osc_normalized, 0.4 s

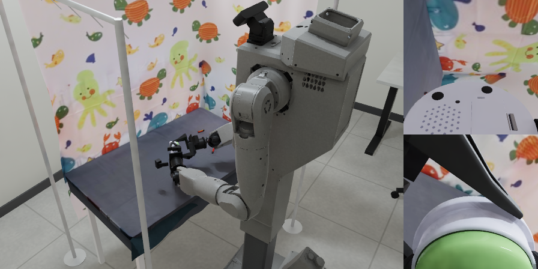R 535 -33 148, 57 82 -1, 65 -44 61, 78. L 540 -14 146, 75 -66 0, 1 2 100, 89. Base. Camera -483 1163 1309, 48 -67 -56, -81 -58 0

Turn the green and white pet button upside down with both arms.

[0.002, 0.000, 0.003, 0.004, 0.003, -0.003, -0.63, 0.017, 0.003, -0.001, 0.000, 0.000, 0.000, -0.91, 0.000, 0.000, 0.000]
